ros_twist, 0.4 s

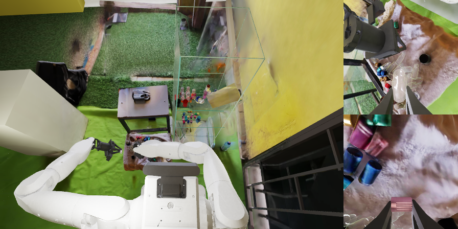R 391 235 25, 1 0 -100, -80 59 -1, 23. L 383 382 167, -3 -75 -66, -55 56 -62, 15. Camera 56 -8 1524, 41 2 -91, 2 -100 -1

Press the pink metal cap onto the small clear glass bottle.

right_twist: {linear: {x: -0.047, y: 0.000, z: -0.005}, angular: {x: 0.00, y: 0.00, z: 0.00}}
right_gripper: {position: 0.000}
left_twist: {linear: {x: 0.000, y: 0.000, z: 0.000}, angular: {x: 0.00, y: 0.00, z: 0.00}}
left_gripper: {position: 0.000}
